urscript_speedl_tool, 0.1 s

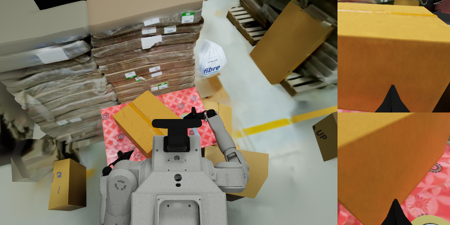R 104 1288 700, -96 29 4, 7 11 99, 0. L -282 1263 419, 66 18 73, 75 -3 -66, 0. Camera 1452, -2 86 50, 100 2 0

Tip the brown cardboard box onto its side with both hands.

speedl(in_tool([-0.004, 0.032, 0.023, 0.13, -0.01, -0.04]), a=5) # right
rq_move(255) # right
speedl(in_tool([-0.048, 0.045, 0.011, -0.03, 0.02, -0.03]), a=5) # left
rq_move(255) # left
